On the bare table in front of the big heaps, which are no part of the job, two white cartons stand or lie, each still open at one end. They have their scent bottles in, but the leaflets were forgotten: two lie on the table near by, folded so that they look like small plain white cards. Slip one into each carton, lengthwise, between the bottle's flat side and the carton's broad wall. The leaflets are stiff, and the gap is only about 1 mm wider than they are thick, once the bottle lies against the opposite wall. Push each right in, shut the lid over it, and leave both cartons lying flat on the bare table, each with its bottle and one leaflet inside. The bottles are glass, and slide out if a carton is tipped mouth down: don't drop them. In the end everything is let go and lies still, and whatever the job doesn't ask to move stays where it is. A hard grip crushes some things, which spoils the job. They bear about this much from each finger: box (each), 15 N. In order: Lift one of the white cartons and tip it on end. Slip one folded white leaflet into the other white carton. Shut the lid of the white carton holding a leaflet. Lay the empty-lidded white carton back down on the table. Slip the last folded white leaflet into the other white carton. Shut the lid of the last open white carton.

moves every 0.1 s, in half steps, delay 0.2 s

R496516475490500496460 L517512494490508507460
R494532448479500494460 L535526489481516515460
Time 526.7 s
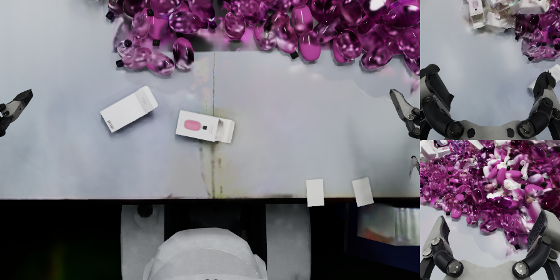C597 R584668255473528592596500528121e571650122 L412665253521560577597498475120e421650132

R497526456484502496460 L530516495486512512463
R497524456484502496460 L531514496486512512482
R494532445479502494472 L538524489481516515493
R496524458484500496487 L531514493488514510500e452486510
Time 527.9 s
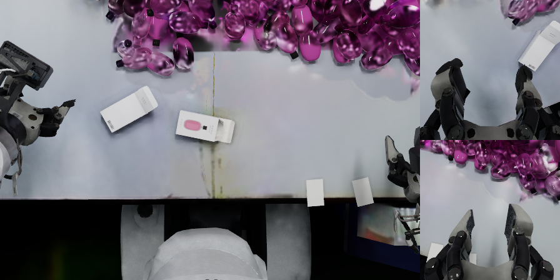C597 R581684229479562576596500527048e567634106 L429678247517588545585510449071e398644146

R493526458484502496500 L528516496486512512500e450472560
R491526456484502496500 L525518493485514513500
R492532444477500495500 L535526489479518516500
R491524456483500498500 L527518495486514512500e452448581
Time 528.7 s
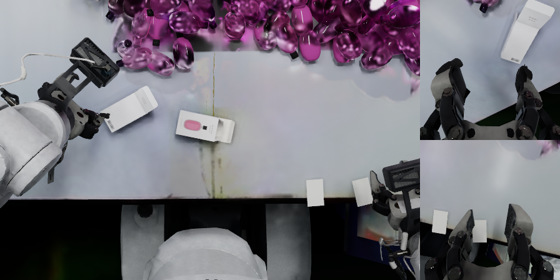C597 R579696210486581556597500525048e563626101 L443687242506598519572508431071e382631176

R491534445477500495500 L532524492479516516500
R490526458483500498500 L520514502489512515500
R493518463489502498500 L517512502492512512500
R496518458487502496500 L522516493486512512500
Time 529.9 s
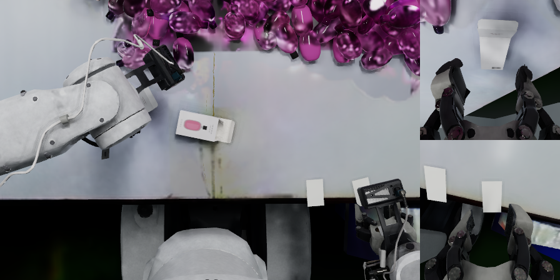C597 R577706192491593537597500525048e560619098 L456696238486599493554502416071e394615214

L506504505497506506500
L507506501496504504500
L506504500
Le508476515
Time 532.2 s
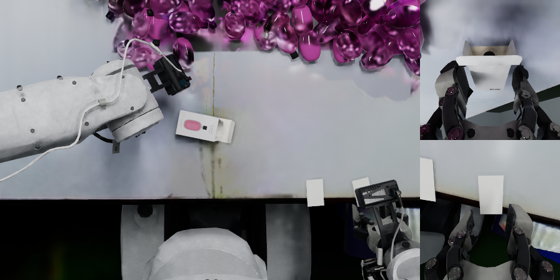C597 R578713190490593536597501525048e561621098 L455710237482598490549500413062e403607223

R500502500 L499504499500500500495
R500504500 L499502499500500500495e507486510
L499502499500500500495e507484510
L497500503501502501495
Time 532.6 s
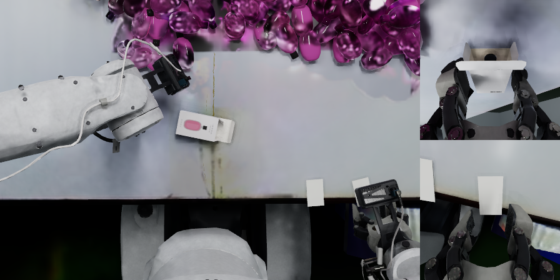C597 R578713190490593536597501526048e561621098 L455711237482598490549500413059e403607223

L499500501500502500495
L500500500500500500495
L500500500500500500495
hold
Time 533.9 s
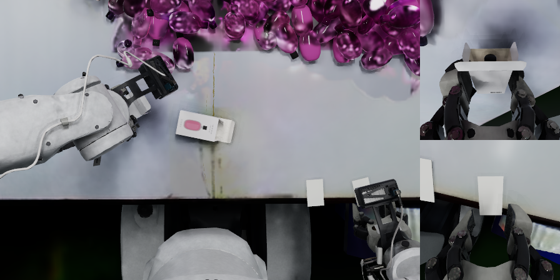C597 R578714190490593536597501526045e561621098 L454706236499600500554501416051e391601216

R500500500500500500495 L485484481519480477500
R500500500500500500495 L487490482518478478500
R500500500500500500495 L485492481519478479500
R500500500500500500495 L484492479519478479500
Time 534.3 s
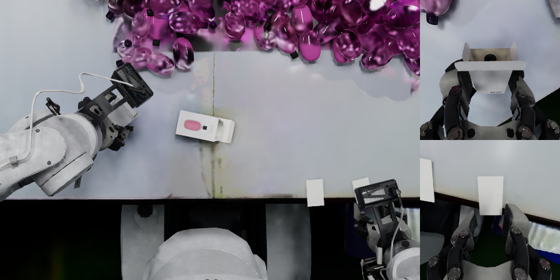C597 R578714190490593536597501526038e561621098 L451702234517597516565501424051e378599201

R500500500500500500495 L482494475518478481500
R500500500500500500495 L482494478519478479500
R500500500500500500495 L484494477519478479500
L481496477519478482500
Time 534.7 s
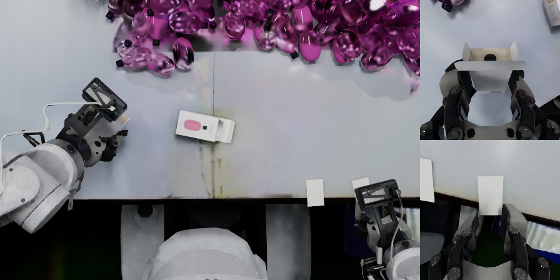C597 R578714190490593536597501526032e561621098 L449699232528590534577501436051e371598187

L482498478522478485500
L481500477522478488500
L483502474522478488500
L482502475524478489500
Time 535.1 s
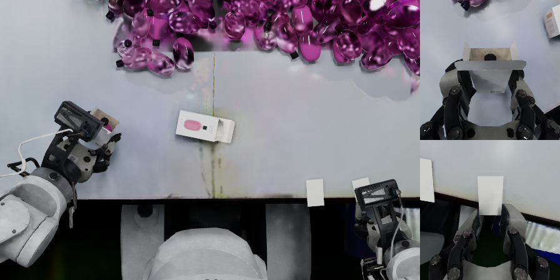C597 R578714190490593536597501526030e561621098 L445697229532578554586500449051e368597178

L481506474524480489500
L482506475522480488500e504536487
L482508475521478489500e508546486
L482508478524478489500
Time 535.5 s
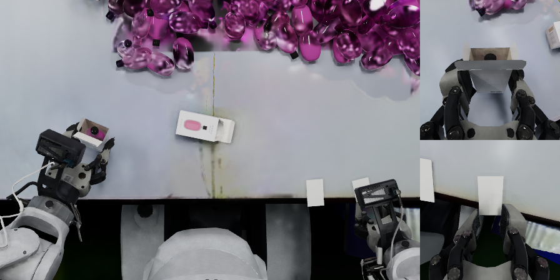C597 R578714190490593536597501526030e561621098 L442696226529562573593500464051e369602175

L484510477524478492500
L479510475522476496500
L481512474523474499500
L482514475523474499500
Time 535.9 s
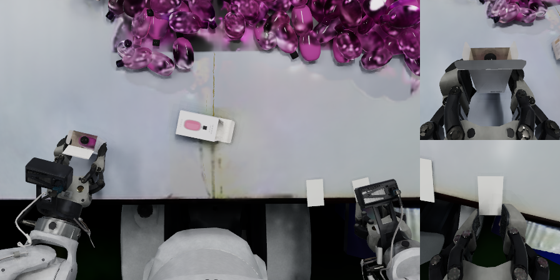C597 R578714190490593536597501526030e561621098 L438696222519544588598498480051e372613173

L485514478522476496500
L485512481521476498500e532556439
L491510486511486500500e521532445
L490512488504490501500
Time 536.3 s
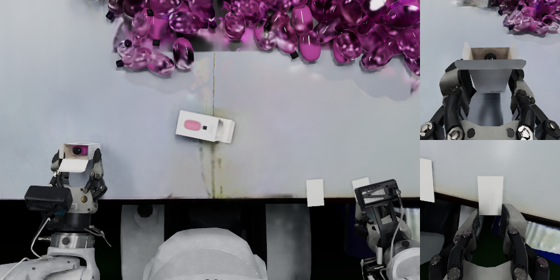C597 R578714190490593536597501526030e561621098 L435698219502527596600498498051e377625167

L490510493504492501500
L493510493503494500500
L493510493503494500500e510508466
L494508495e510508460
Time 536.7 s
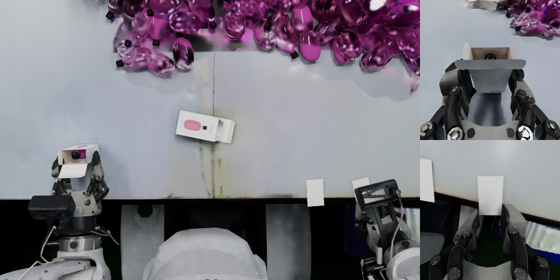C597 R578714190490593536597501526030e561621098 L433700217495523597600498505051e380630160

L491510495
L496510499
L500504500
Le505502486
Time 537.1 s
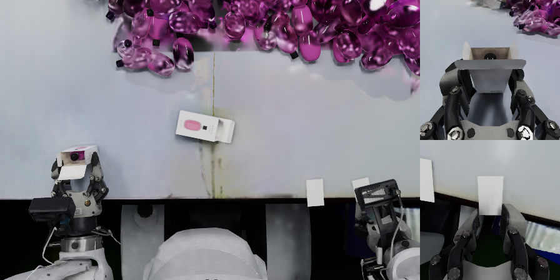C597 R578714190490593536597501526030e561621098 L432702216493522597600498508051e382631155

Le502502486
hold
hold
hold
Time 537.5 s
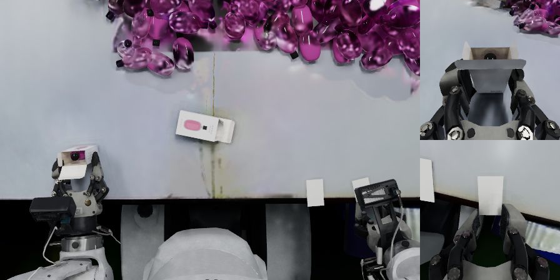C597 R578714190490593536597501526030e561621098 L432702216493522597600498508051e382631153

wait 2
L500502500501498501525
L500502500500500500525
L499502499500500500516
Le502500486
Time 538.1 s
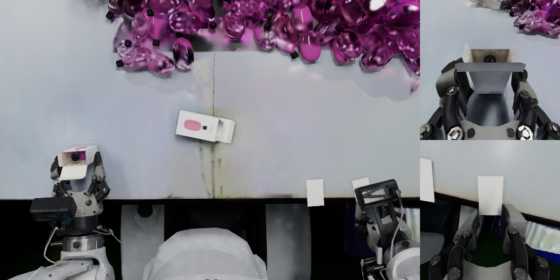C597 R578714190490593536597501526030e561621098 L432702216493521597600498508066e382632153

R500498508 L501472490e493484475
R499494516 L498448479
R499490521 L502432477
R501492517 L502454486
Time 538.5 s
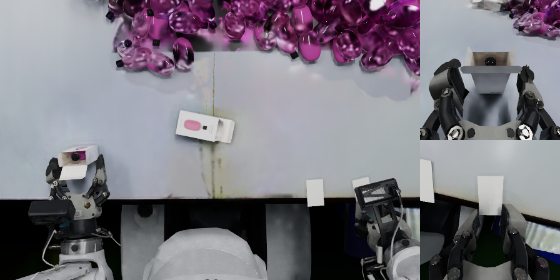C597 R578714191490593536597501526030e561622099 L432698215493521597600498508075e381630150

R501494520 L505454488e490468466
R501494523 L507438487e487460461
R500494527 L504430484
R499496518 L504456490
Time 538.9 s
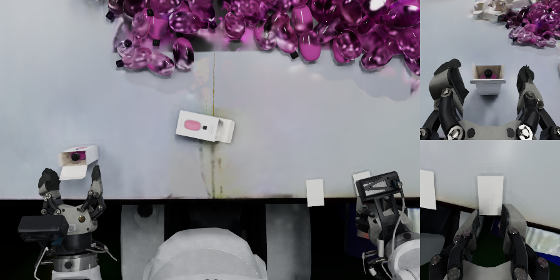C597 R578712194490593536597501526030e562625100 L433687212493521598600498508075e378623147

R500496524 L513468507496518502500
R500494533 L523464519492534503500e462432538
R497490541 L532462533493538502500e465428544
R497490541 L538470538493538502500
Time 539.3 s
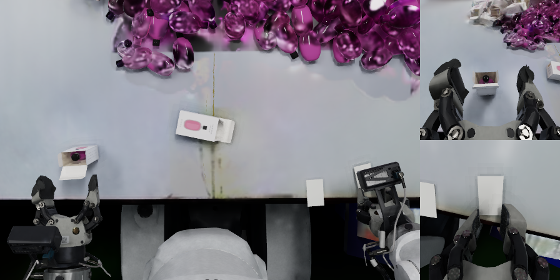C597 R578712198490593536597501526030e563628102 L435679210497523597600498503075e374616147

R497488541 L541482538494538503500
R497488541 L541492535496538504500
R485486543501492499500 L534500528496538504500
R475482545501482499500 L526504522497538506500
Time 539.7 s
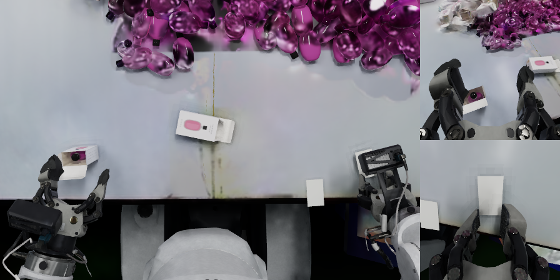C597 R577710206490593536597501526030e566636108 L444674218527531591596499472075e368602157

R462480547501474501500 L525506520499540507500
R452480546501468501500 L523510522499540507500
R446482540503466500500 L523514522499538507500
R442486536501466499500e555520543 L526518522499538507500
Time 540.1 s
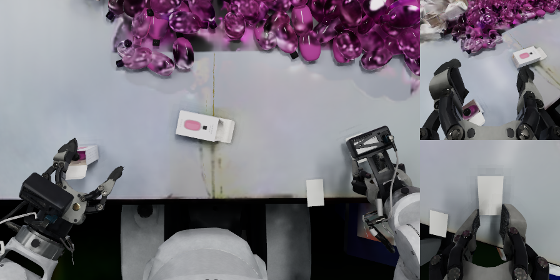C597 R571707215485593534592501539030e572643115 L451676221551535578584499445075e367595162

R437490527500464500500e561516546 L528518523499538507500
R437494518500460500500 L526518524499538507500
R435498505500462500500 L526518524500538508500
R433500498501464501500 L524520525502538507500
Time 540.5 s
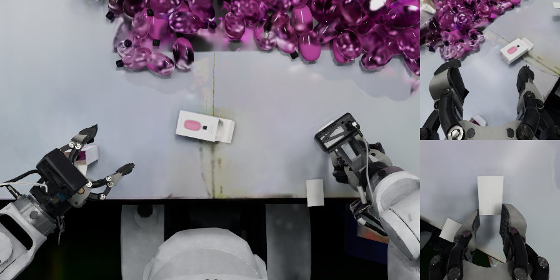C597 R559704221477593529579500562030e582647124 L457680224570540559565499424075e367595164

R434504488500464500500e549498535 L523520522500538506500
R436506484500464500500e555496540 L521522522499538507500
R436504481500464500500 L519520523499538507500
R436504481500464500500 L519520523499538507500e520568516
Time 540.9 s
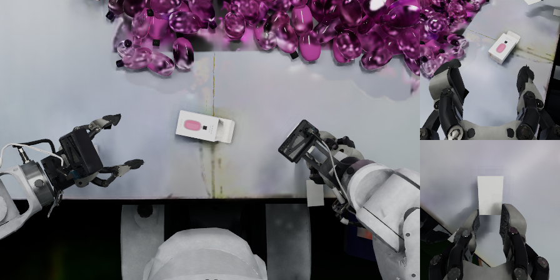C597 R545704220470593522560500580030e589649131 L463684226583544535540499408075e368603166

R436504495500466500500 L525532526503536503495e533586523
R438504511500466500500e522520583 L532542530504534498495
R462500514501480501500e532506568 L519530520501520499500
R474502519501484499500 L513526518501516499500
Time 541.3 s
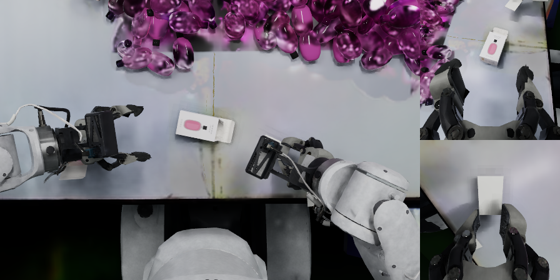C597 R531706217465593513538501593030e592652139 L469690229588546510512498401073e373616170

R467504518499482499500 L513536507501522499500
R464500521501482501500e511508567 L515534511501520499500
R475498515501488501500e526494557 L507524510501512501500e516510539
R496500507 L506522508501512501500e513502539
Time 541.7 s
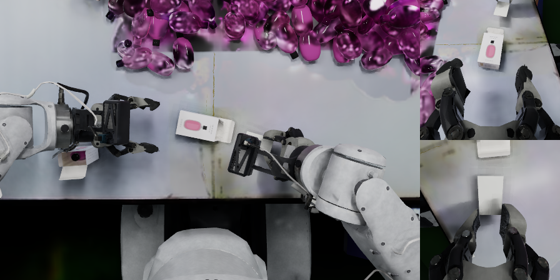C597 R524706220463593508525501597030e595654151 L473695231590543496496498400071e379626177

L504524504501514501500
Re522488520 L504522504500512500500
Re528484526 L502518504500510500500
L502516504501508501500e508494529
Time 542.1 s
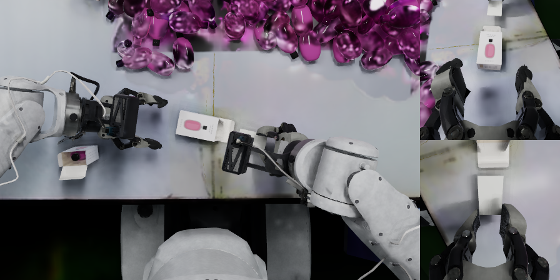C597 R522706222463592508521501598030e598653158 L475699231590542487487498401071e383629184

L503514503501506501500e506490532
Re522486523 L502516504501508501500
Re528482529 L502516504501508501500
L500514503
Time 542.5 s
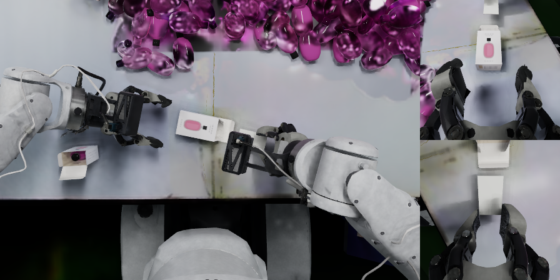C597 R522706222463592507521501598030e601652160 L477701232590541482481498402071e385629189

L499508501
L499506501e500492511
L499506501e500492511
L496506502
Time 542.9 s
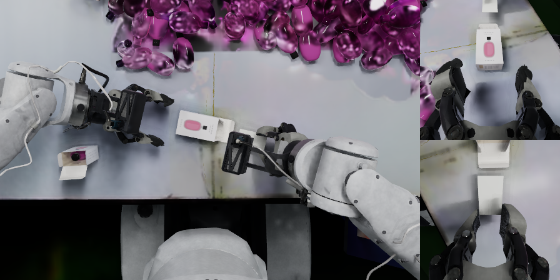C597 R522706222463593508521500598030e603650163 L477702232589540480478498402071e386629191

L496504502
L497504500
hold
hold
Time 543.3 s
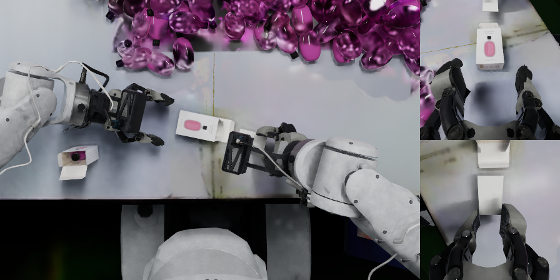C597 R522706222463593508521500598030e604650163 L477703232589541480478498402071e386629192

hold
hold
R492504503 L515508498501498499495
R486506506 L528514496501496499495
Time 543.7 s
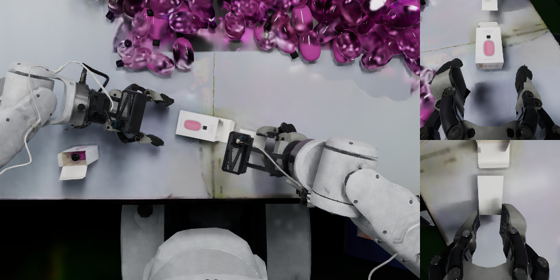C597 R522706222463593508521500598030e604650163 L477703232589541479478498402071e387629192

R487504505 L529512492499496499494
R489504506500498500500e504496525 L525508493
R486504506e507494531 L522506493e508498515
R490504507 L521504495e506494520
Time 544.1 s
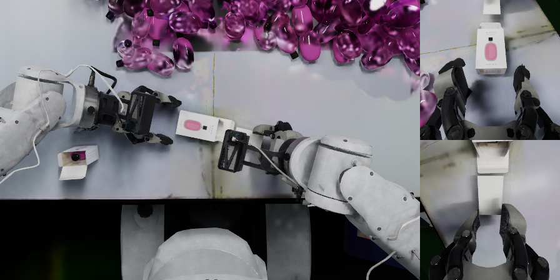C597 R520707222463592507521501598030e602651165 L481706232589542482481499402065e388630192

R494502503 L508504497
R494502503 L507502498
R492502503500498500500e505494518 L510504498
R490502505e507492522 L513504498
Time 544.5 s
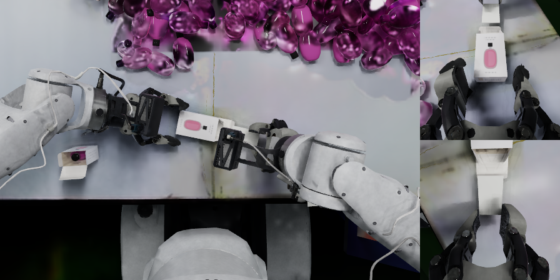C597 R519708223463593507520501598030e603650169 L484707231589541482481499402064e389630194

R495502506 L511504497
R494502503 L511504497e505494513
R494502503 L510504495e505492515
R496500502e503496511 L504502498501502501495
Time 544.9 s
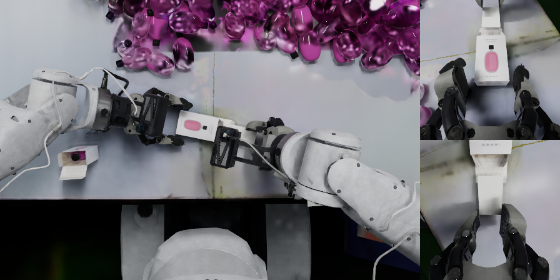C597 R517708224463593507519501598030e603649172 L486707231589541482481499402064e390631195

Re506494511 L501500499500502500495
L503498500500500500494
L501500499500500500494
L501498499499500499494
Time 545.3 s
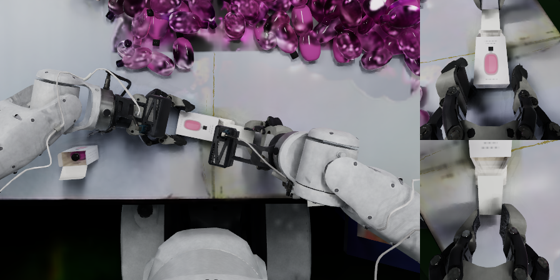C597 R517708224463593507519501598030e604649173 L487708230589541482480499402059e390630197

L501500499500500500494
L500502500500500500494
hold
hold
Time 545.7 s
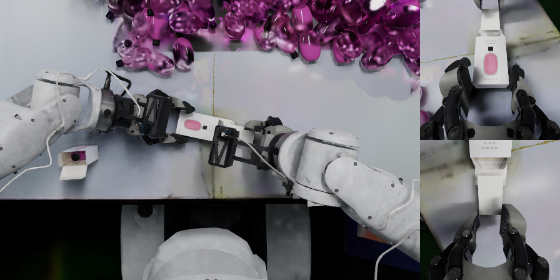C597 R517708224463593507519501598030e604649173 L487708230589541482480499402051e390630197

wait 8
R493500502
R489500503
R489500503500500503500
R489500503e501496517
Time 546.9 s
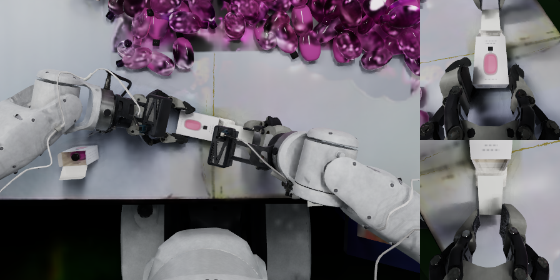C597 R516708224463593507519501598030e603649174 L487708230589541482480499402051e391630197

R486500503e499498521
R490500505
R489500503
R487502502
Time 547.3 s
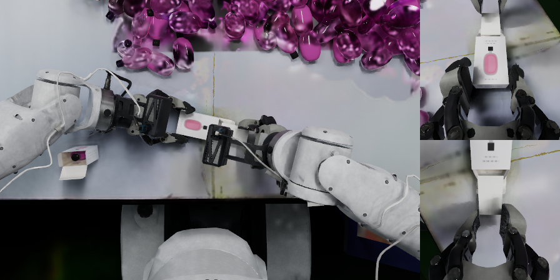C597 R514708225462592507519501598030e603649176 L487708230589541482480499402051e391630197

R487502502
R489500503e497498521
R486500503e498496526
R490500505
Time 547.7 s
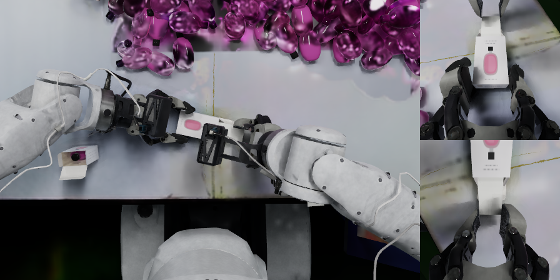C597 R511708225462592506519501598030e601650177 L487708230589541482480499402051e391630197

R489500503
R486500503
R489500503
R489500503e497496521
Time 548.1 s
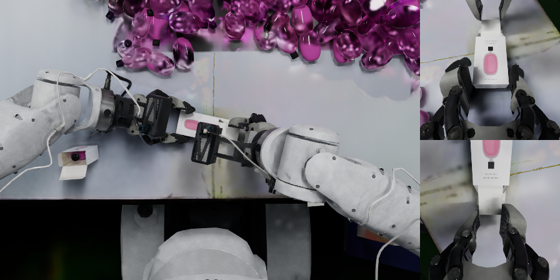C597 R509708226462592507519501598030e600650180 L487708230589541482480499402051e391630197

R486500503e495494526
R490500505
R489500503
R486500503
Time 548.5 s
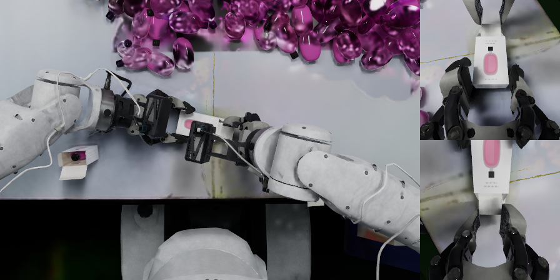C597 R506708226462592507519501598030e599650183 L487708230589541482480499402051e391630197

R486502503
R487502505e495494523
R486500503e495492526
R487498505
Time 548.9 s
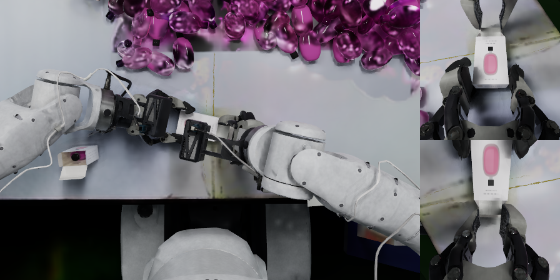C597 R504708227462592506519501598030e597650185 L487708230589541482480499402051e391630197

R500500500500500500500
R500500500
hold
R496498502
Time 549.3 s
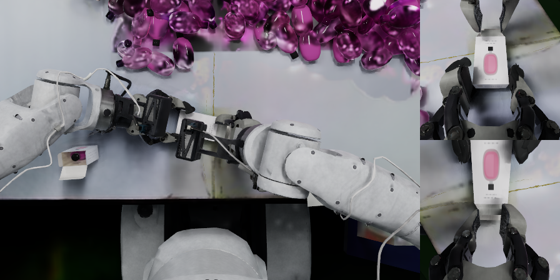C597 R503708227462592506519501598030e597650188 L487708231589541482481499402051e391630197

hold
hold
R500502500501500501515
R500502500501500501515
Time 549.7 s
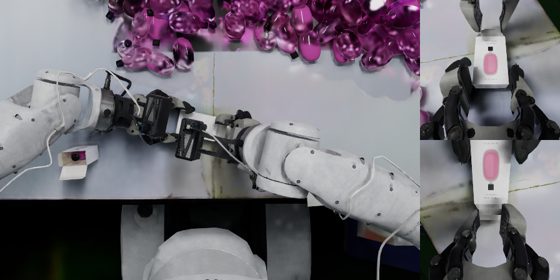C597 R503708227463593506519501598030e597650188 L487708231589541482481499402051e391630197

R501502499500500500509
hold
hold
hold
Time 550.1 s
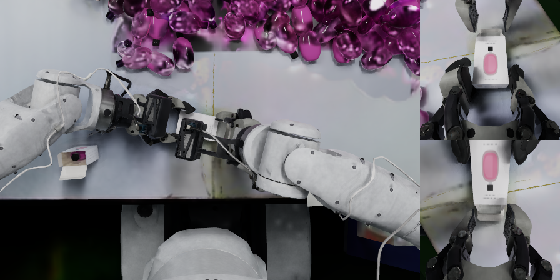C597 R503708227462592507519501598044e598649187 L487708231589541482481499402051e391630197

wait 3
R530500495
R559498489
R548500492
R527494500503500514500
R519488504505500530500
R527490509507504531500 L501488499498500490500
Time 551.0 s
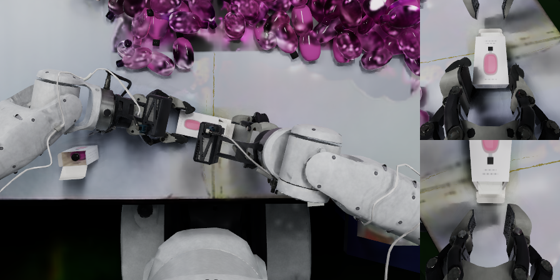C597 R510708226460591507519501598044e605645183 L487708230589541482480499402051e391630197

R520490508507504534500 L501474499495500482500e503496511
R510494510507502534500 L497474503495500479500e506496511
R505498513507502531500 L497472506496500478500
R479502514503502517500 L497474506495498479500
